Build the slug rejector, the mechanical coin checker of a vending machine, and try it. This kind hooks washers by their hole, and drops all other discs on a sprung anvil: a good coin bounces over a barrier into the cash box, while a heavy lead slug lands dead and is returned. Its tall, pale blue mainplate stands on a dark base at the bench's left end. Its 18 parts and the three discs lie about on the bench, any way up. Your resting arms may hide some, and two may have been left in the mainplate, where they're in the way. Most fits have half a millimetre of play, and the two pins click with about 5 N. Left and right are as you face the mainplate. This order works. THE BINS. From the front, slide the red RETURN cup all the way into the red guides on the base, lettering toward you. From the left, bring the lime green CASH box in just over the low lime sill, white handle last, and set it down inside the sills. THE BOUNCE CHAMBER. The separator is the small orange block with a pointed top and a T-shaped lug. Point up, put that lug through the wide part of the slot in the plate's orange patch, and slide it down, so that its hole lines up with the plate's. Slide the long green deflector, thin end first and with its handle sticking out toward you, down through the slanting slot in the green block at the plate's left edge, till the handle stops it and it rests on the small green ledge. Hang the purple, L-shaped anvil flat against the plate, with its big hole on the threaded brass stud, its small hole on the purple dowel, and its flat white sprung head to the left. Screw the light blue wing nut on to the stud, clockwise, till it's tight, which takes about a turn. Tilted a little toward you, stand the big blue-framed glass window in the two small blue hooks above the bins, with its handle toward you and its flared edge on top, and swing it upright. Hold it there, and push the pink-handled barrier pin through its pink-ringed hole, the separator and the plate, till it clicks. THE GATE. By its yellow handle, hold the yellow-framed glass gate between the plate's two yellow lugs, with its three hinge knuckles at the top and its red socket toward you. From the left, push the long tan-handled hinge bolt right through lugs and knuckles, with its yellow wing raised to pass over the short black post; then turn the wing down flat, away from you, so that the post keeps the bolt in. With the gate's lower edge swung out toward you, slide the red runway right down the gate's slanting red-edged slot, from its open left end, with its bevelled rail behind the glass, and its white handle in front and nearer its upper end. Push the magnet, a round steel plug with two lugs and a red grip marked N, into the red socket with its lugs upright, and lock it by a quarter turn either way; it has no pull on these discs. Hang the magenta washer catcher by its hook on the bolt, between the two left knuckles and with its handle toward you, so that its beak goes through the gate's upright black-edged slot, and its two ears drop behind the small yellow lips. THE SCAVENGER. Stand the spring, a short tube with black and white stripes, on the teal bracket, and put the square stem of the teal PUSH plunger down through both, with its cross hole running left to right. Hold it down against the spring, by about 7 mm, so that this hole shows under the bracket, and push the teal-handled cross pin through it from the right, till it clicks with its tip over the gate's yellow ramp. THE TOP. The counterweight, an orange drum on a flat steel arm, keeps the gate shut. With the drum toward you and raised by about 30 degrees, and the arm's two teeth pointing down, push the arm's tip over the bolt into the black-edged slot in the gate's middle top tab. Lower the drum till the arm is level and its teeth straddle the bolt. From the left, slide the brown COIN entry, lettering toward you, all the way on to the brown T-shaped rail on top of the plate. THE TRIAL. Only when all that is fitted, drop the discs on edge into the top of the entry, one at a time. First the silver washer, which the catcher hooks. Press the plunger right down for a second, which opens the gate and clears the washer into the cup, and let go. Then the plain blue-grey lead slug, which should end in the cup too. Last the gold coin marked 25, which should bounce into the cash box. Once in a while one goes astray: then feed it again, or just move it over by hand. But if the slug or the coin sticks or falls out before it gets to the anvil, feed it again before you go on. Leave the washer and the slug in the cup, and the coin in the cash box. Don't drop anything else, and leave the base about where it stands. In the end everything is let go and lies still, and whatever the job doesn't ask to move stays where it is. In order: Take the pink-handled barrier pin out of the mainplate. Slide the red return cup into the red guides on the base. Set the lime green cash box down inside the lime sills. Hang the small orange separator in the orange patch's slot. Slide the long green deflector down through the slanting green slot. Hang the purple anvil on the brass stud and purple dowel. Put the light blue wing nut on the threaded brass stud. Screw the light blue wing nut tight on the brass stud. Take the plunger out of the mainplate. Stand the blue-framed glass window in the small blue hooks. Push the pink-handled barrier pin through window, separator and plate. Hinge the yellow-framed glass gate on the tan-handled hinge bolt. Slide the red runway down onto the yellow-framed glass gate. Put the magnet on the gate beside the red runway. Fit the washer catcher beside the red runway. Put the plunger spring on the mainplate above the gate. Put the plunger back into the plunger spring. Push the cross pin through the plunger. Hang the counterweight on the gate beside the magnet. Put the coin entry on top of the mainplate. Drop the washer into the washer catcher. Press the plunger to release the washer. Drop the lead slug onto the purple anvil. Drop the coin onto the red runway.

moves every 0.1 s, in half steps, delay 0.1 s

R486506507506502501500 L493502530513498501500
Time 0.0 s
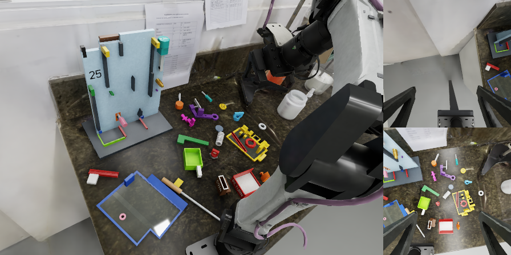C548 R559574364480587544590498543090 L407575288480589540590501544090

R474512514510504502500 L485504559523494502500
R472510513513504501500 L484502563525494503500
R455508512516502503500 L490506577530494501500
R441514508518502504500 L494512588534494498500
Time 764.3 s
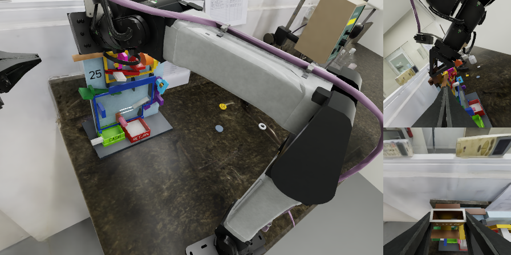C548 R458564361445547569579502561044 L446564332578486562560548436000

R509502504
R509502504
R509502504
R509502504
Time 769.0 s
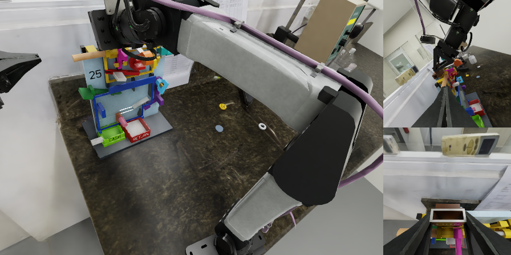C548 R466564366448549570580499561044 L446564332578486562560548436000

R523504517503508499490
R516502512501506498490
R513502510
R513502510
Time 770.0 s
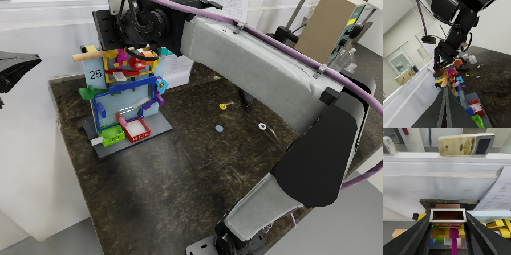C548 R467564367448549570580499560044 L446564332578486562560548436000

R509502509502504496530
R510502507501504498526
R489502490
R489502490
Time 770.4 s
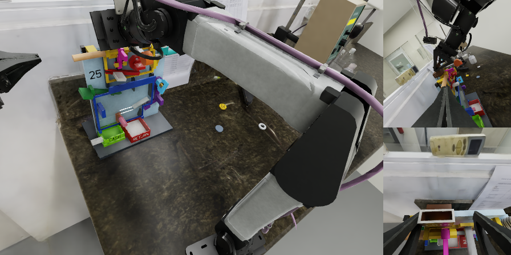C548 R470564369451549572582497557073 L446564332578486562560548436000

R490502493
R490502493
R490502493
R485504489496494503500
R481504484496492503500
R492500470495492502500
R506496459494492499500
R524492443491488496500
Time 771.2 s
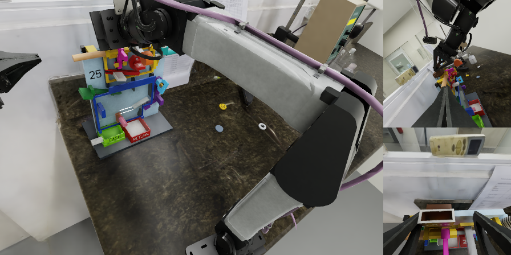C548 R470564369452549573582496557073 L446564332578486562560548436000

R539488432487484494500
R555488431485480489500
R563496432483474485500
R550504444482474487500
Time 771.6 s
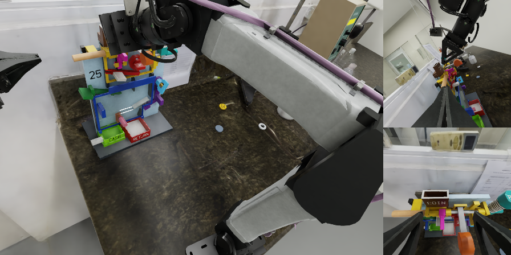C548 R480561361454554570581494558073 L446564332578486562560548436000

R550510450482470487500
R552510451482466487500
R555504453481464489500
R559502455483464490500
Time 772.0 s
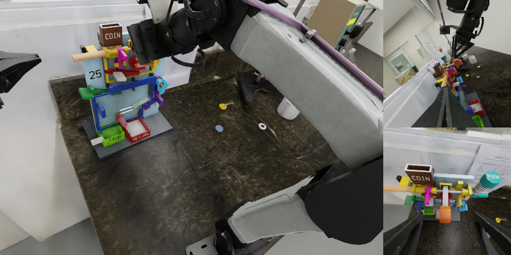C548 R494564359458565564578490562073 L446564332578486562560548436000

R557502458485462491500
R555506462485462491500
R555512468485462491500
R549514475486462491500
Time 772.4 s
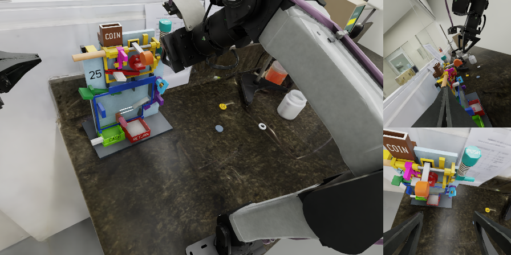C548 R509567359461573556572487568073 L446564332578486562560548436000

R548518478486464491500
R519512478488466497500
R518518486486468496500
R524524491486470496500
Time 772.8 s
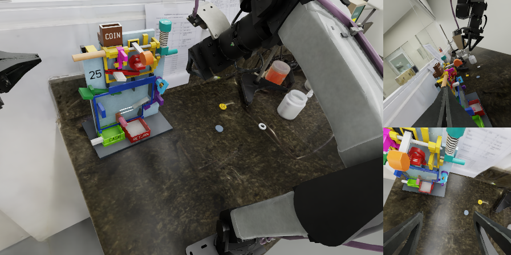C548 R520570359464579550566484573073 L446564332578486562560548436000

R540530499486472493500
R526522497488476497500
R521520497487474499494
R524522500487474499494
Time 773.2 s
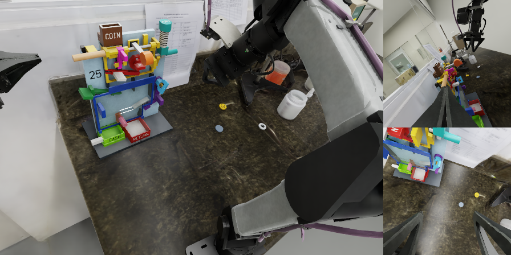C548 R531576361471585543562482577070 L446564332578486562560548436000

R537528506486474496500
R523524502489478499500
R523524502489476499500
R529526505487478499500
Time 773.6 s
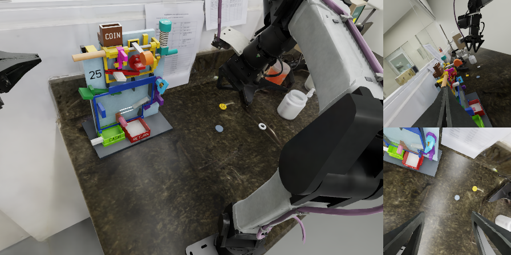C548 R540581364475590537556482581068 L446564332578486562560548436000

R545532512485480495500
R530528507487482499500
R529528505488480497495
R534528507488480497495
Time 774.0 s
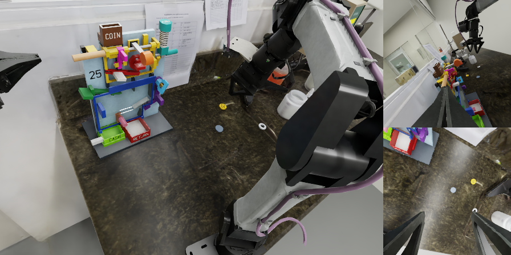C548 R551587367482594530551482584064 L446564332578486562560548436000

R547534513486482493500
R531530510487484499500
R530530507486482498500
R533530509486482496500
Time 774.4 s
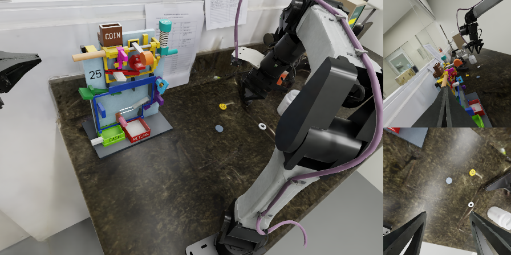C548 R560592369489596525546483587063 L446564332578486562560548436000

R546536515486484493500
R532532508487486499500
R531534510487486499495
R534534516488484497495
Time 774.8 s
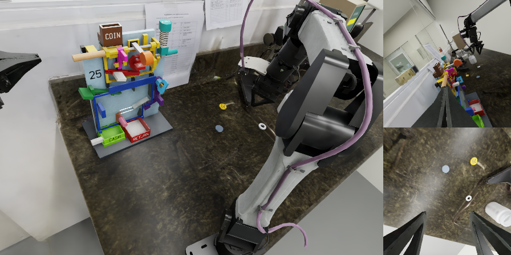C548 R570597372497598518542485590061 L446564332578486562560548436000

R547540522486484496500
R532536517487488499500
R531538519487488499500
R530540521488486497500
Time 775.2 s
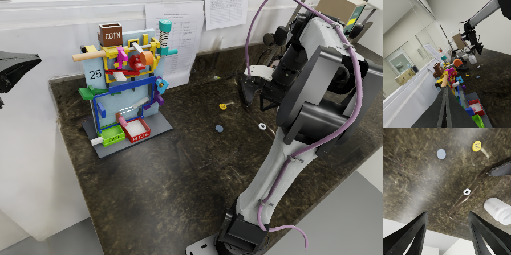C548 R580603375505599511537488592059 L446564332578486562560548436000

R542548528488486497500
R528542520489488499500
R527546523489488499495
R525548527489488499495
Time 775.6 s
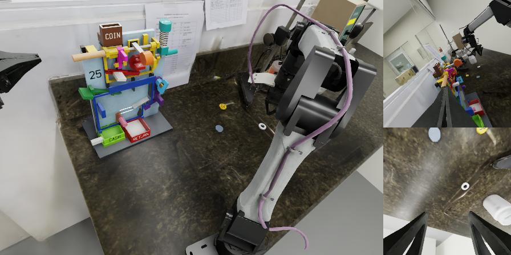C548 R589610379513599506532490594055 L446564332578486562560548436000

R534556536488488497500
R522550524488490501500
R518554524488490501500
R515556529488490501500
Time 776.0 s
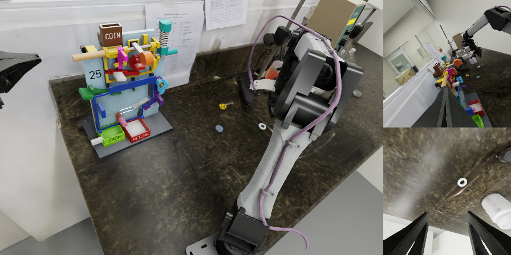C548 R596617383518598501529493595054 L446564332578486562560548436000

R520566538489490499500
R518576537487490500500
R510574531486492502500
R503562528489492504500
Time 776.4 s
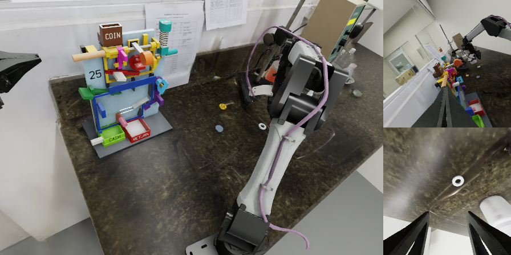C548 R602627389525597497526496597054 L446564332578486562560548436000

R497548521490494507500
R489540515492494507500
R482536514493494510500
R479538508492494512500
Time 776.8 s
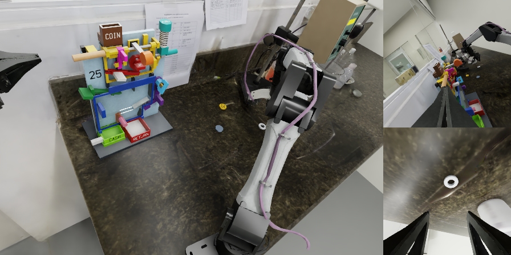C548 R605632393529596496525497597054 L446564332578486562560548436000

R477536507493494514500
R475536506493496514500
R475534506493496514500
R475534506493496514500
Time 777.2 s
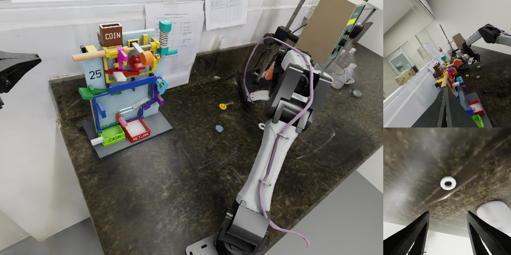C548 R606634395530595496524496597054 L446564332578486562560548436000

R475534502491496514500
R470530497491496515500
R470524493491496515500
R468522489491496515500
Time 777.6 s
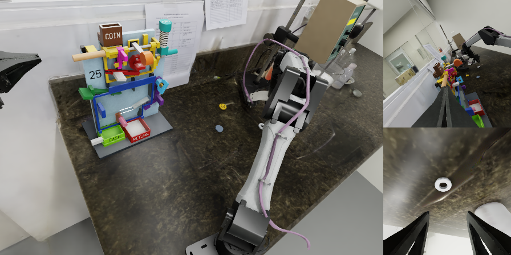C548 R607636397531595496524496597054 L446564332578486562560548436000

R468520489492496516500
R468520489492496516500
R468522489492496516500
R468520492492496516500
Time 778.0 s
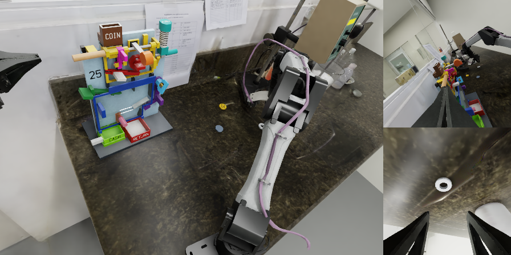C548 R606636396529596495524498597054 L446564332578486562560548436000

R472518494494496513500
R479514497496496509500
R488504501
R496500500
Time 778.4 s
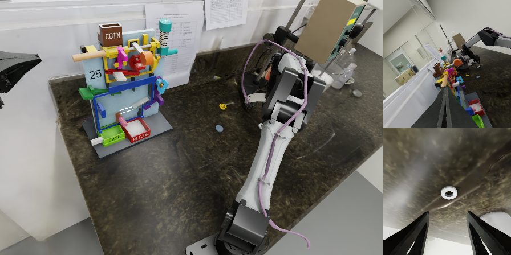C548 R603638395525597493522501597054 L446564332578486562560548436000

hold
hold
hold
R503516508504506495500
R502528514507510494500
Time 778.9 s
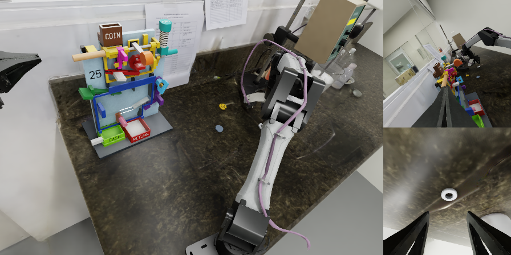C548 R603639395524597493522502598054 L446564332578486562560548436000

R504532520510512493500
R506528520511510494500
R508530517509508495500
R508528511506506496500
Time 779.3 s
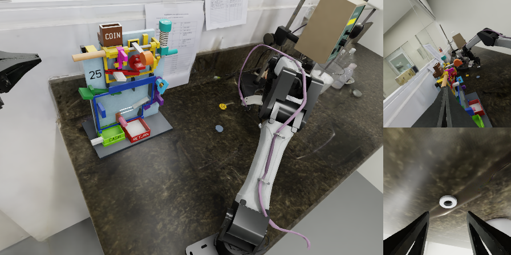C548 R602644396524597493525500597054 L446564332578486562560548436000

R510522511504504495500
R509518509504504497500
R509518504
R509518500501504498500
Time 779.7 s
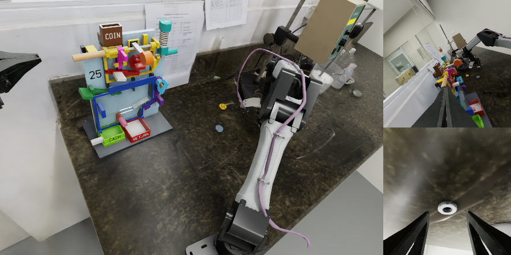C548 R602646396524597494525500597054 L446564332578486562560548436000

R508520497
R510516498
R511512501
R511502505
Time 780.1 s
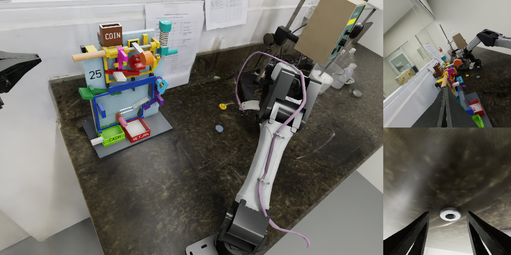C548 R602649395524597492525502597054 L446564332578486562560548436000

R512500508
R511500505
R511500505
R509500504
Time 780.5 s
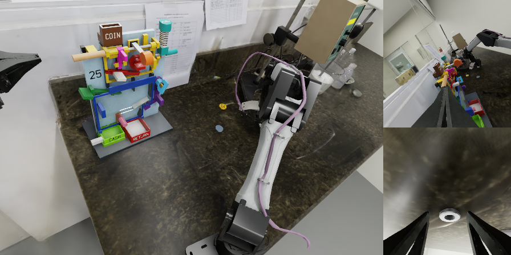C548 R602649396524597493525500597054 L446564332578486562560548436000

R505498503
R504500500
R504500500
R504500497
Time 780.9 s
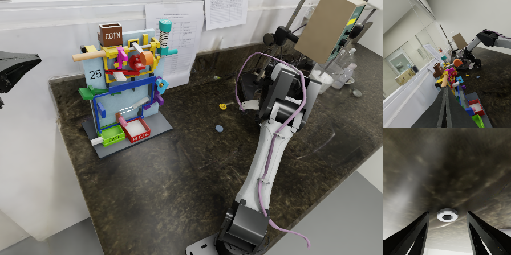C548 R603649396525597494526499597054 L446564332578486562560548436000

R504500497
hold
hold
R501498498498500499460
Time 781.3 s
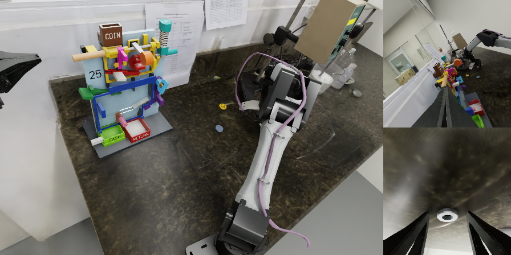C548 R603649396525597494526499597054 L446564332578486562560548436000

R501498498498500499460
R500498500498500499466
R500498500499500502470
R500498500499500502470
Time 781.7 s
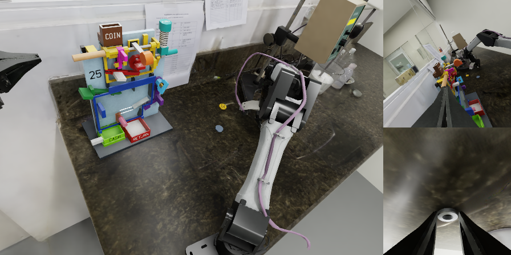C548 R603649396525596494526499597031 L446564332578486562560548436000

R500498500500500500470
hold
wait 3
R495482496498500504490 L505490518505486494500
R492466489496500505490 L512482536510474487500
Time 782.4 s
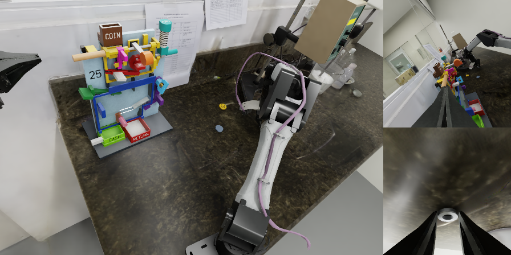C548 R603649396525597493526500596031 L446564333577486562560548437000

R483444490501502507490 L526480548512464484500
R474432490507504512490 L539478549514458484500
R457422482514506518490 L536484541511456490500
R447400477521508521490 L527490537510456493500
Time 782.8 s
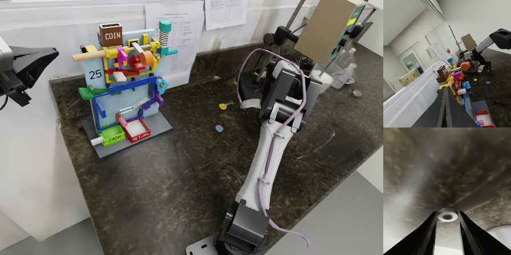C548 R600643392520598491528503596031 L455562340565476573573545449000

R448398480523508522490 L516498532506460496500
R443402484525510523490 L512506526503462499500
R438414482524510524490 L513510519501464503500
R429422471520510527490 L516508512500466504500
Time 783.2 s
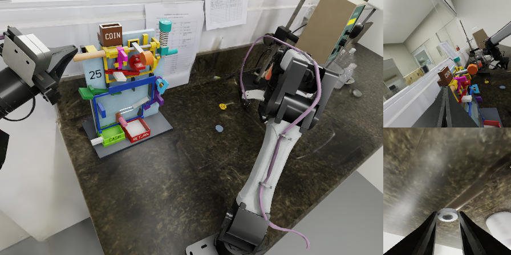C548 R594632389512599498532498595031 L459564343554476581580544460000

R442434482518508522490 L512502508502472505500
R440428487521508521490 L511508505499472506500
R434428485520508523490 L512514503498472508500
R422422477521510525490 L518520500498472510500
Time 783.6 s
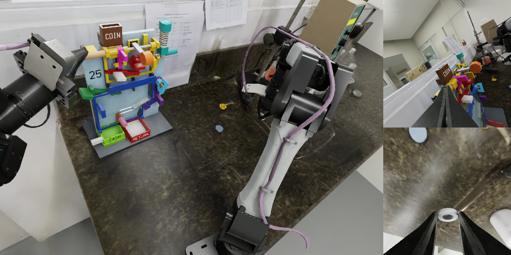C548 R587624384502600503538496593031 L462566345544479587584545469000

R433430487519506520490 L514512498498478510500
R426430488521506521490 L509514495499476513500
R422432488520508523490 L511516492498474514500
R414430482520508527490 L517522488495472515500
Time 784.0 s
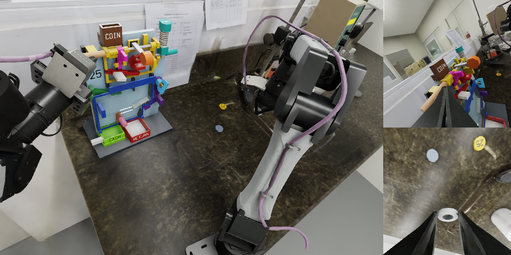C548 R579616381494599510542494590031 L466570345536483592584548476000

R429436491520506523490 L511516490496478514500
R426434488522508524490 L506516487497476516500
R421436485521508525490 L505520485495476520500
R411430483522508528490 L512528479494474522500
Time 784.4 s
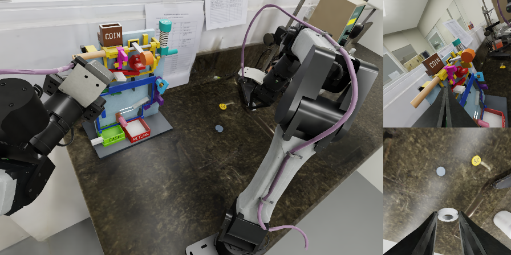C548 R570609377486598516548492588031 L469575344527490596583553482000

R427436495523506522490 L510518483496480518500
R427434495522508524490 L502520481495480520500
R425436491524508524490 L499520478494478522500
R413430488525510527490 L505524469493476525500
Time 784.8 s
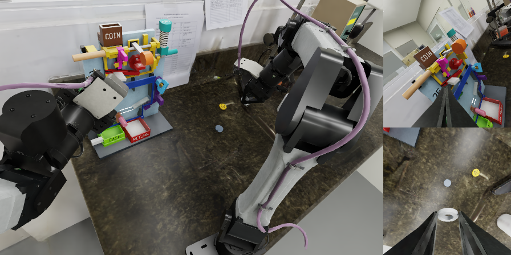C548 R561602375478595523552491585031 L471580341519497598579560487000

R428438493522506524490 L507516475495484520500
R428434497524508524490 L500518476494482522500
R427436495525510527490 L497518472495482524500
R415430489527510528490 L503522466494482526500
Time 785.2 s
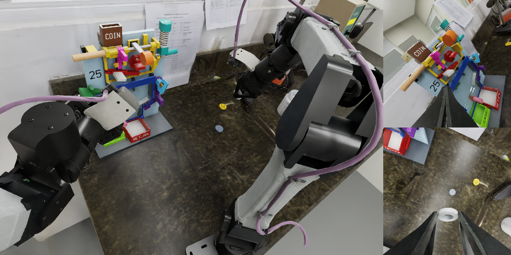C548 R552595372471591530557491581031 L473584338510504599573568490000

R430436494525506523490 L504514473497488521500
R430430498526506525490 L498510475498488519500
R428432497525508527490 L497510474498486519500
R417428492526510530490 L504510469497488521500
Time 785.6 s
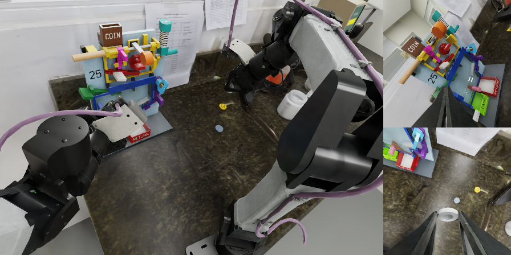C548 R543588369466586538562491578031 L474588334505509600565575490000

R434436495526506525490 L503504475499492517500
R435428498528508526490 L501502478499494513500
R430428498528510526490 L506500478500496509500
R417422494530510530490 L514502475500500509500
